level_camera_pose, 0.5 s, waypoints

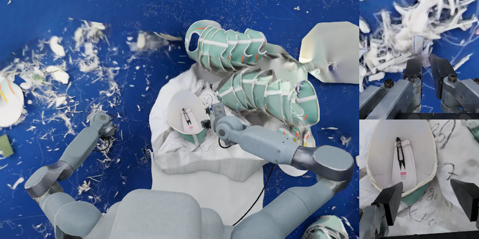R 145 1267 408, -13 91 40, 95 1 30, 60. L -358 1496 387, -7 100 6, 65 0 76, 11. Camera 1529, 1 95 31, 100 -1 0
R536817352487591540595501530060 L411874347493600506565500576011

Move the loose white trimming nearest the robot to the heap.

R536817352487591540595501531060 L409875351493600506565500576000
